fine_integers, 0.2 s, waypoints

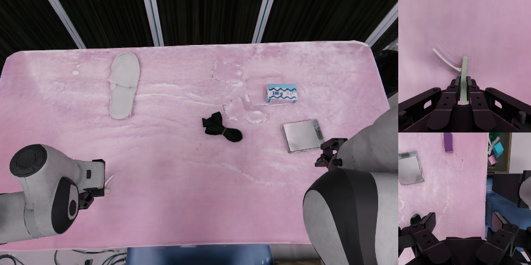R 325 -248 305, -2 1 -100, -100 -3 2, 85. L 338 325 40, -1 0 -100, -99 -15 1, 9. Camera 216 -15 858, 37 4 -93, 5 -100 -2
32548,-24755,30543,22401,-21848,-317,8495,33803,32472,3997,23777,-20517,-124,868

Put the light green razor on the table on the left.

32546,-24755,30541,22400,-21848,-318,8494,34923,32921,3074,23644,-20729,-60,2
